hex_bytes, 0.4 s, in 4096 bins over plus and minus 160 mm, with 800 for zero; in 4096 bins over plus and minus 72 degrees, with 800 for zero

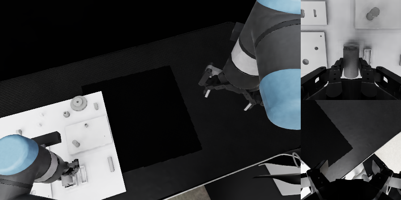R 180 473 235, 1 100 -3, 93 -1 -38, 85. L -263 709 96, 0 100 0, 95 0 30, 30. Camera 775, 0 90 44, 100 0 0

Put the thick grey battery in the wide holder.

800800800800800800004800802817800800800FFF
